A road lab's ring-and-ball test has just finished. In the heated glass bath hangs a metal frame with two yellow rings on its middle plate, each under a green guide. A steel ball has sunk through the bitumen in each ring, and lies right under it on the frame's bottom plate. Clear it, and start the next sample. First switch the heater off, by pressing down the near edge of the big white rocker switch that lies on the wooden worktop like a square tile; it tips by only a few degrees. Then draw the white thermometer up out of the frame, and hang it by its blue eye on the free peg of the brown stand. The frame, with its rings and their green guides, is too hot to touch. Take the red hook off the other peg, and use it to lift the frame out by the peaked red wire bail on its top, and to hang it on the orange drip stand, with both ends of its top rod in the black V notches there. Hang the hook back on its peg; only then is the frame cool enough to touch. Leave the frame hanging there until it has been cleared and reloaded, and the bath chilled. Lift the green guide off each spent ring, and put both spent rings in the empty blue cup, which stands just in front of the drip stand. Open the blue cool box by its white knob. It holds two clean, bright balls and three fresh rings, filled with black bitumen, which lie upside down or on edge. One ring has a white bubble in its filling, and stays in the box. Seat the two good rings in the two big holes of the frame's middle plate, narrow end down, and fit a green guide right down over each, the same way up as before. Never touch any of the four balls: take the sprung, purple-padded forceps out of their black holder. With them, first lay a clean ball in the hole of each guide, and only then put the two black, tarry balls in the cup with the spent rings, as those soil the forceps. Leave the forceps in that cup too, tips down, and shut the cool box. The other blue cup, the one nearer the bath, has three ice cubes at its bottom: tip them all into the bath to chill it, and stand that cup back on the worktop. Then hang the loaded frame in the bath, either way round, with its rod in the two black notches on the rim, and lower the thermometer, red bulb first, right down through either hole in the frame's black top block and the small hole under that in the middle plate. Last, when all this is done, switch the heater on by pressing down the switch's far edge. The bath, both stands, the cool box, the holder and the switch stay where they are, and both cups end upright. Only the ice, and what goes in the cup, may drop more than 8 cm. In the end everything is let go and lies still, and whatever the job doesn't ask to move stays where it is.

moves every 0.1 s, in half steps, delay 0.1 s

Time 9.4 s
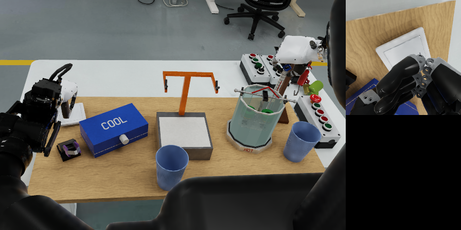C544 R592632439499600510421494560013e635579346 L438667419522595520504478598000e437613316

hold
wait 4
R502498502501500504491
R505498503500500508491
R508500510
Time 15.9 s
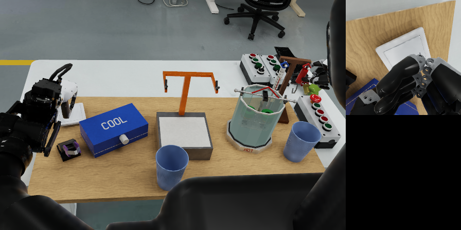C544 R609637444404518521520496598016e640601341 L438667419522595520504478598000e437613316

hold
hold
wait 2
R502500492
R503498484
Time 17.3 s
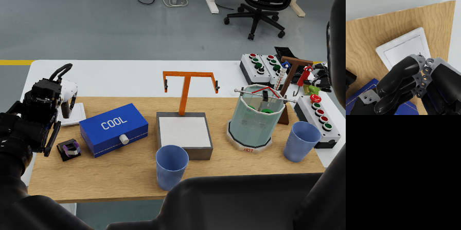C544 R609636440404518520520496598016e645600337 L438667419522595520504478598000e437613316

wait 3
R502500509
R503500515
R496500509
R493500503
hold
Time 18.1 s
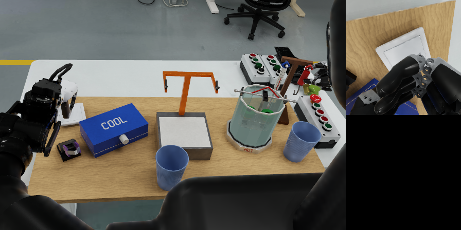C544 R610636441404518521521496598016e644600338 L438667419522595520504478598000e437613316

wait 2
R497502493
R495504487
R498504481
R499506477
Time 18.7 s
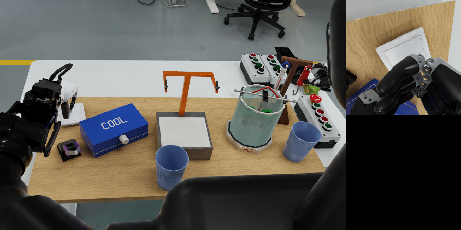C544 R609636440404518521520496598016e645600336 L438667419522595520504478598000e437613316

R499506477
R499506477
R499506484
R502508492
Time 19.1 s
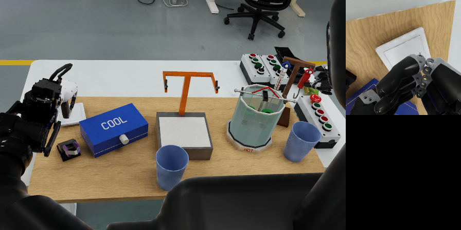C544 R609636436404518521520495598016e648599334 L438667419522595520504478598000e437613316

R500506498
R498506498
R498506498
R498506498
R498504498
R498504498
R500500498
R504496499
R504496499
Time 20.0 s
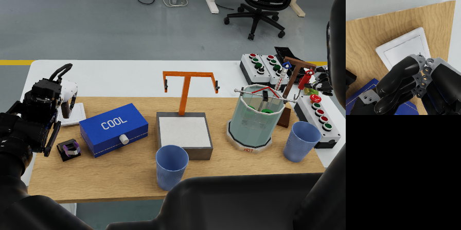C544 R609636436404518520520496598016e649599333 L438667419522595520504478598000e437613316

R504496501
R502496502
R502496502
R502496502
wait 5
R502500498
R504502499
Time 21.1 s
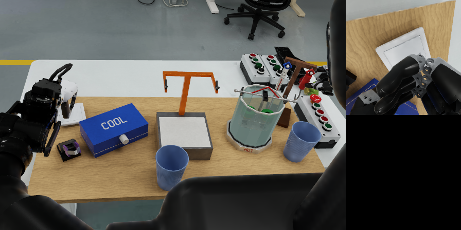C544 R609636436404518520520496598016e649599333 L438667419522595520504478598000e437613316

R503502495
R502502490
R500500488
R502500490
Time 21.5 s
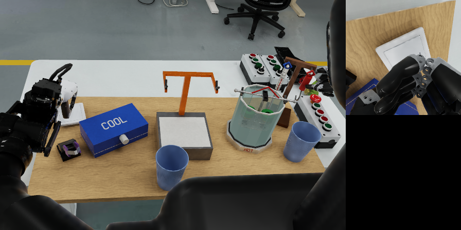C544 R609636435404518520520496598016e650599332 L438667419522595520504478598000e437613316

R503500495
hold
hold
hold
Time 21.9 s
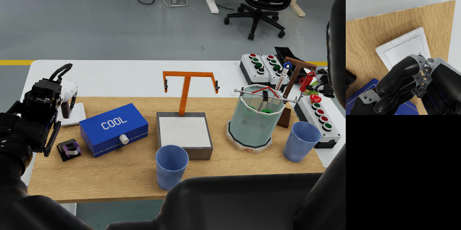C544 R609636434404518520520496598016e651598331 L438667419522595520504478598000e437613316

R498494489
R494490480
R499480477
R508474479
R523446466502504498490
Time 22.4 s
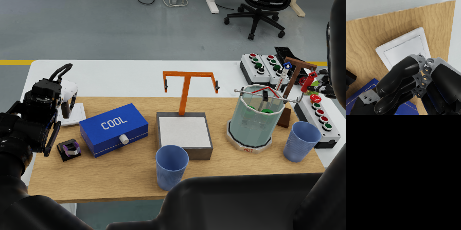C544 R609633430404518520520496598016e655594326 L438667419522595520504478598000e437613316

R532424452502506498490
R537406438503508496490
R537398430503508496490
R504412431499504496490
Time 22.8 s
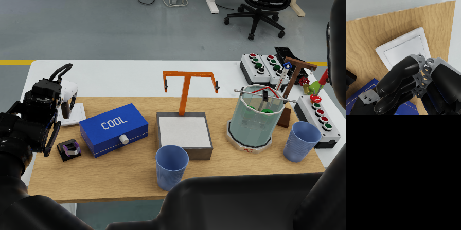C544 R614614418405516525524495597016e660583315 L438667419522595520504478598000e437613316

R472432437495502495490
R417468456495498497490
R386500477494496499490
R362518484496494501490
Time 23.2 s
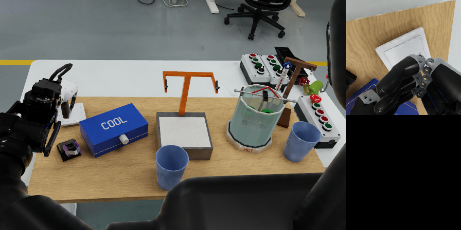C544 R601608409406521526526500596016e661577311 L438667419522595520504478598000e437613316

R357520491500496500490
R365522493500498500490e471564580
R375522495e461558582
R422528502
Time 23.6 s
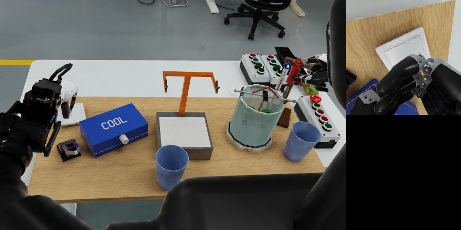C544 R578614409407523528528499596016e658585322 L438667419522595520504478598000e437613316

R465524513
R495514515
R495506503
hold
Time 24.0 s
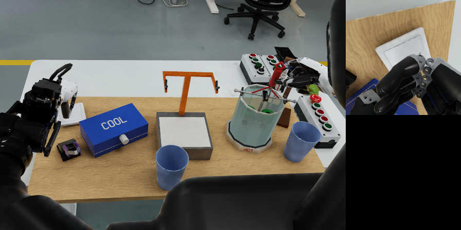C544 R573617411406521526527500596016e655590327 L438667419522595520504478598000e437613316

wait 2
R502500502502500498490
R507502507507500497490
R507502518
R507502524
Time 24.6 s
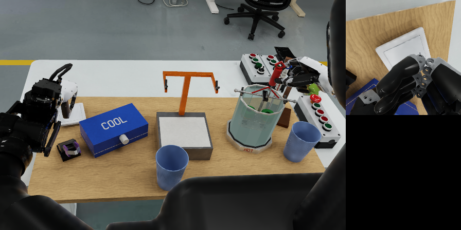C544 R574617413406522527527496596016e654590328 L438667419522595520504478598000e437613316

R503500525e491490514
R501498527e491488516
R500480518
R497474505
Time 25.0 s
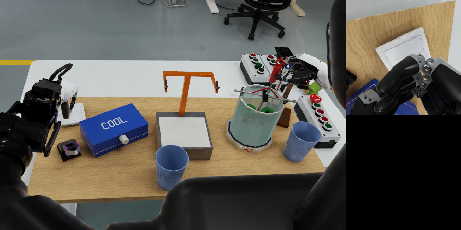C544 R575616417406522527527497596016e653589330 L438667419522595520504478598000e437613316

R500474500
R500472500
R496466499
R492458500e497470505
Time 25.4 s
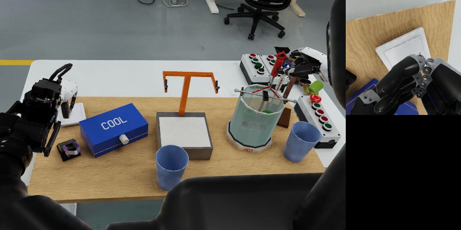C544 R575612417406522527527498596016e653586330 L438667419522595520504478598000e437613316

R492436500e497460504
R495412503
R498410502
R502416502
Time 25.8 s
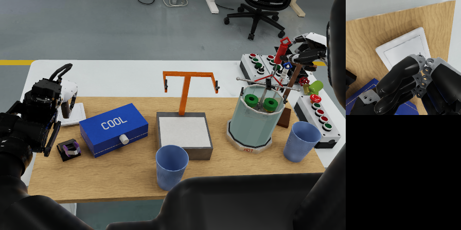C544 R574599417406522526526498596016e652580331 L438667419522595520504478598000e437613316

R502414502
R502414502e492456500
R497418495e493452496
R494408491506498501490
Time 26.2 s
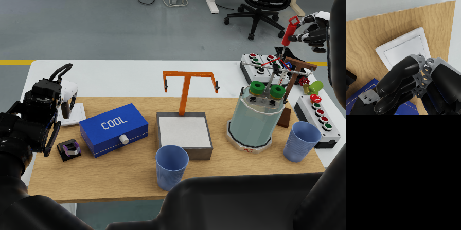C544 R574587417406523526526499596016e651574330 L438667419522595520504478598000e437613316

R483438466504494501490
R476466446504490501490
R455480430504484499490
R440498426502482500490e501478486
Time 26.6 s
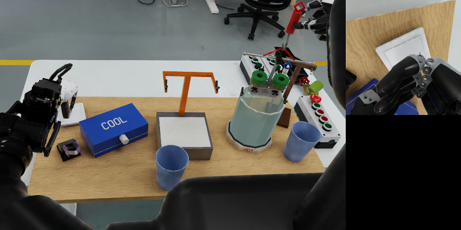C544 R568578407405523519519498598016e651568328 L438667419522595520504478598000e437613316

R419512438504480501490
R410518453506480501490
R399538467500480500490
R397544477498482500490
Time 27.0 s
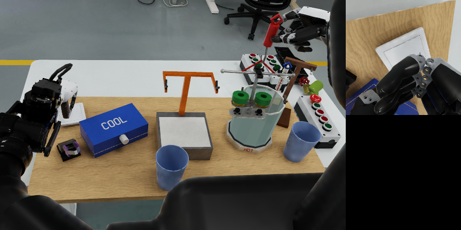C544 R551583397403522507507496600016e646565332 L438667419522595520504478598000e437613316

R391540486500488500490e431482557
R389534492500492500490e417474556
R391510496504492501490
R401514506
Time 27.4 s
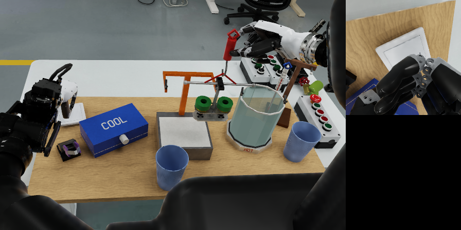C544 R531590396403522502502497600016e633564343 L438667419522595520504478598000e437613316

R435524528
R461526543e453494519
R483524543e470490508
R487500532
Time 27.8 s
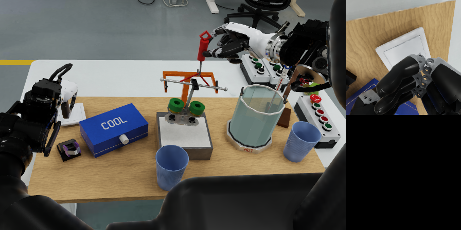C544 R522596404403523501501497600016e623564349 L438667419522595520504478598000e437613316

R494498519
R499502506
hold
hold
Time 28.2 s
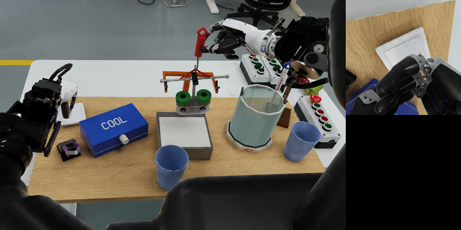C544 R521596406403523501501497600016e621564349 L438667419522595520504478598000e437613316

hold
hold
hold
hold
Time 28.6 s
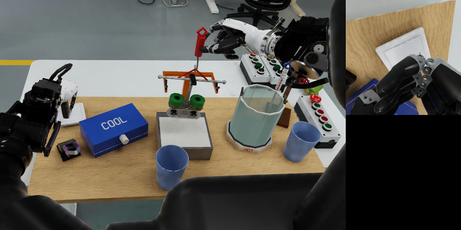C544 R521596406403522501501497600016e621564349 L438667419522595520504478598000e437613316

hold
hold
hold
hold
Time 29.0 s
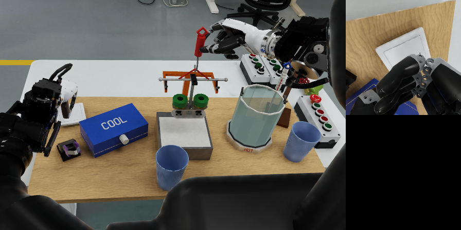C544 R521596406403522501501497600016e621564349 L438667419522595520504478598000e437613316

hold
hold
hold
hold
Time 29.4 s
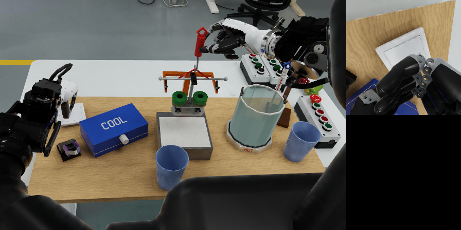C544 R521596406403522501501497600016e621564349 L438667419522595520504478598000e437613316

hold
hold
hold
hold
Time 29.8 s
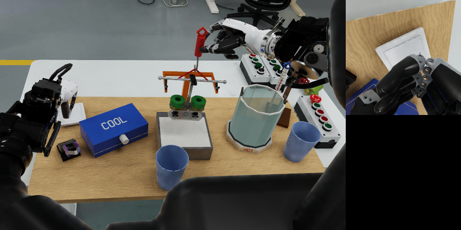C544 R521596406403522501501497600016e621564349 L438667419522595520504478598000e437613316

hold
hold
hold
hold
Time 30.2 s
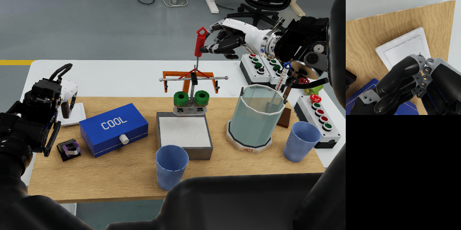C544 R521596406403522501501497600016e621564349 L438667419522595520504478598000e437613316

hold
hold
hold
hold
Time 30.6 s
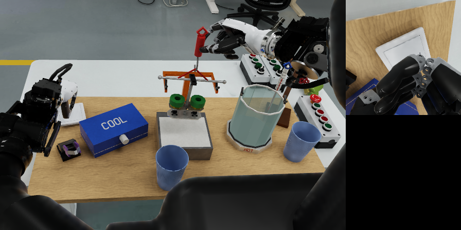C544 R521596406403522501501497600016e621564349 L438667419522595520504478598000e437613316

hold
hold
hold
hold
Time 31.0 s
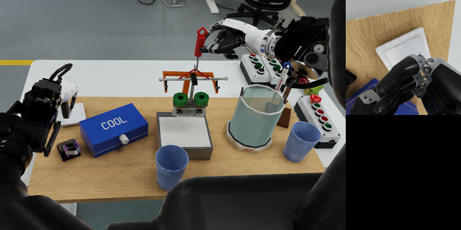C544 R521596406403522501501497600016e621564349 L438667419522595520504478598000e437613316

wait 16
R500508500
R500514500
R502522500
R502526500
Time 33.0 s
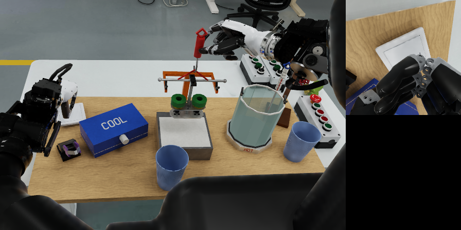C544 R521597406402522501500496600016e621564350 L438667419522595520504478598000e437613316

R502526500e494496501
R500526500e492494500
R498518500
R500526500
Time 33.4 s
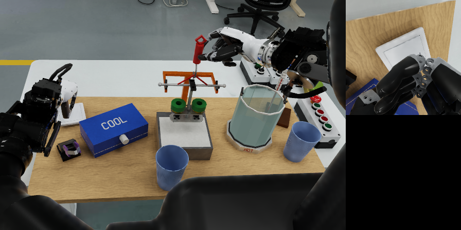C544 R521601406402522501500496600016e621564350 L438667419522595520504478598000e437613316

R504522491
R504512480
R504506478
R506504479
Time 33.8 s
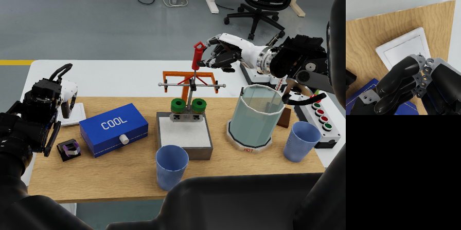C544 R521604403402522501500497600016e621565350 L438667419522595520504478598000e437613316

R509504477
R508504479
R520502482498498500490
R530500482496494501490
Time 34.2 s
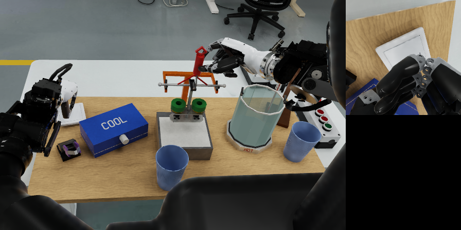C544 R522603397402522499499497600016e626564347 L438667419522595520504478598000e437613316

R570494476489490504490e578496459
R606490469484486507490e610502433
R637494481488494508490
R647504489493502507490
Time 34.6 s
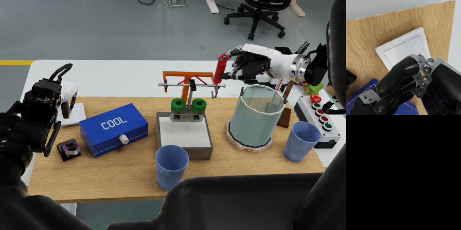C544 R539601390402517487487504599016e641564337 L438667419522595520504478598000e437613316

R649524500498512502490
R647534510502520498490
R637546520503524495490
R632554531505528495490
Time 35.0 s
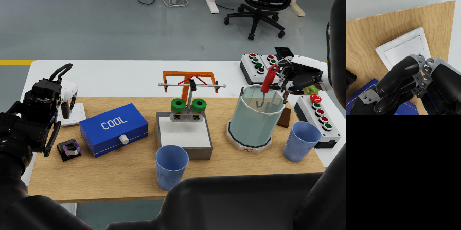C544 R567607391402518496497503600016e655567320 L438667419522595520504478598000e437613316

R621562545505532495490
R617570559506536493490
R600572570505534495490
R590576580501532496490
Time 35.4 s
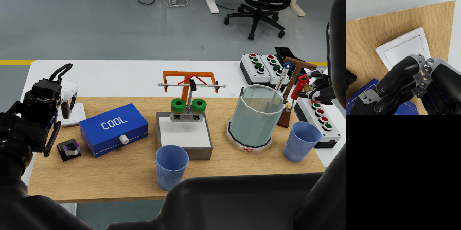C544 R590619403404521521520496598016e658570317 L438667419522595520504478598000e437613316

R574578589498532498490e485540554
R562576596496532499490e479550561
R553584578492526498490
R541566570494520499490
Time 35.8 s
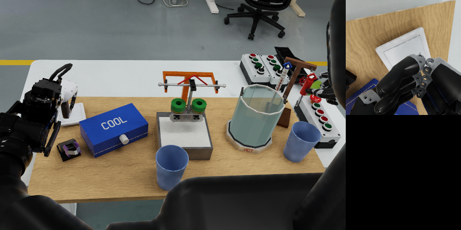C544 R604632422411522541541496591016e655577326 L438667419522595520504478598000e437613316

R525534556498510500490
R516518542
R508508522
R503506507
